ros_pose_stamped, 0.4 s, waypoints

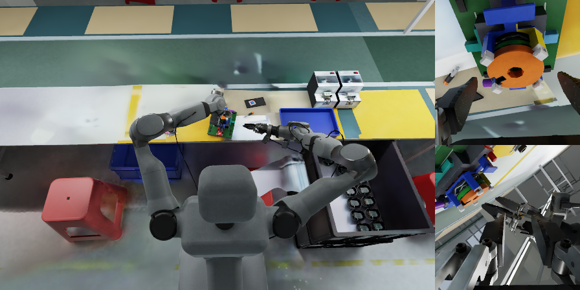R 542 -140 171, 37 90 -21, -67 42 61, 29. L 650 -16 128, 46 -15 -87, 28 96 -1, 78. Camera -160 26 1257, 47 -1 -88, -2 -100 0
right_pose: {position: {x: 0.5421, y: -0.1401, z: 0.1711}, orientation: {x: -0.193, y: 0.753, z: 0.504, w: 0.376}}
right_gripper: {position: 0.0295}
left_pose: {position: {x: 0.6502, y: -0.0163, z: 0.1284}, orientation: {x: 0.137, y: 0.958, z: -0.043, w: 0.248}}
left_gripper: {position: 0.0781}

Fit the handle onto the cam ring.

right_pose: {position: {x: 0.5797, y: -0.1502, z: 0.1497}, orientation: {x: -0.338, y: 0.790, z: 0.333, w: 0.390}}
right_gripper: {position: 0.0296}
left_pose: {position: {x: 0.6500, y: -0.0158, z: 0.1289}, orientation: {x: 0.136, y: 0.958, z: -0.042, w: 0.248}}
left_gripper: {position: 0.0779}
